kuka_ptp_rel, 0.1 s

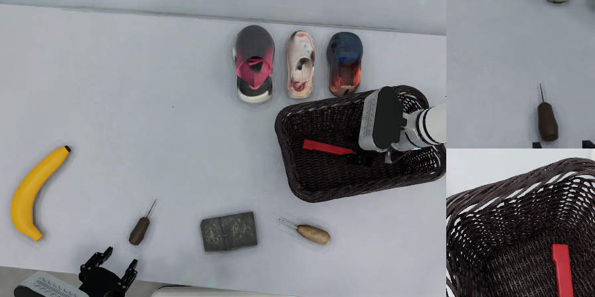R joints 50 83 45 44 -75 60 -81, 394 -227 50, 7 37 -93, 98 -19 0, 30. L joints 49 -90 132 115 -27 -12 18, 164 211 63, 61 -26 -74, -40 -92 0, 46. Camera 169 -3 879, 26 3 -97, 3 -100 -3

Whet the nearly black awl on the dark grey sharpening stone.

R: PTP_REL {A1 0.29, A2 -3.08, A3 0.35, A4 4.13, A5 0.20, A6 1.20, A7 2.92}
R: GRIP(30.5)
L: PTP_REL {A1 -1.53, A2 -2.30, A3 -0.57, A4 -1.22, A5 0.54, A6 -1.65, A7 -0.03}
L: GRIP(47.0)
